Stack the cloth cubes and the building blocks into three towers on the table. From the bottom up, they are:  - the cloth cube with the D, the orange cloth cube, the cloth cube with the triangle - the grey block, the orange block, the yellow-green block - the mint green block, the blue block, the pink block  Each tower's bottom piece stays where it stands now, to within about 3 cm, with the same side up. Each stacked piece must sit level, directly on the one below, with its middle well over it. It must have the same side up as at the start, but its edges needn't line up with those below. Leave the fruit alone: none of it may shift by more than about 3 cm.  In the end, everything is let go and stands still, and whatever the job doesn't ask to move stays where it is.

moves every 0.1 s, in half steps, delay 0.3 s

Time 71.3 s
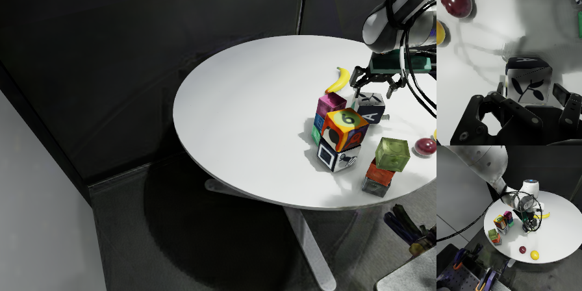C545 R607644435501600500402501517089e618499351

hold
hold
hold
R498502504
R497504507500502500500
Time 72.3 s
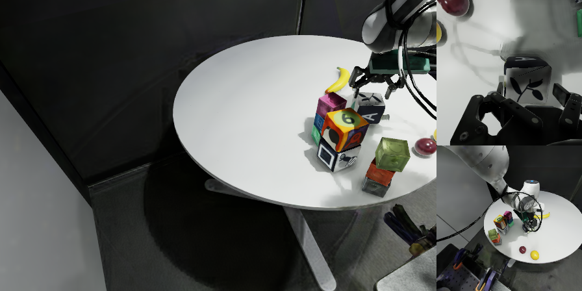C545 R607645436500600500401500517089e618501351

R500540503
R501532504
R501524504
R499514506502502499460
R499506506503502500460
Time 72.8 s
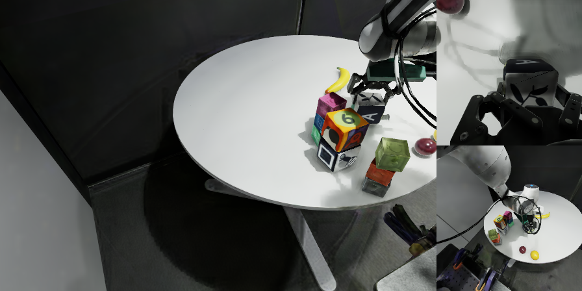C545 R607652435500600499402500517089e618504353

R498500504500502500460
R498500501500502500460
R500500500500502500460
R500500497500502500460
R500500497500500500460
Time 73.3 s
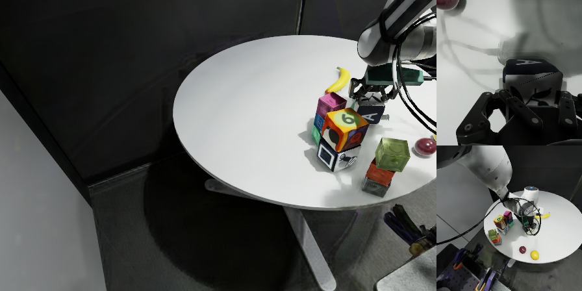C545 R607653436500600500402500517069e618506354

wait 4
R500486497
R502470496
R496442488500492500490
R492416481500484500490
R479384456499468498490
R470364433498456497490
R461352410496450498490
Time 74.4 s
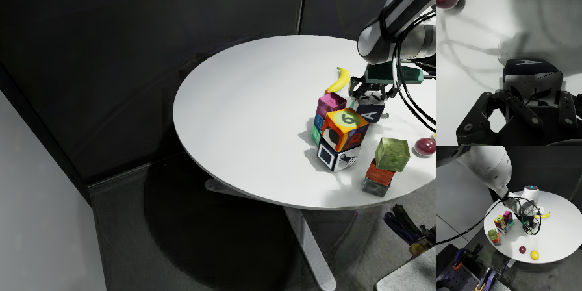C545 R606650437499600501401499516069e618503352

R474386418495462496490
R474386411495460496490
R474386406495454493490
R465376398495448493490
R455370390497458495490
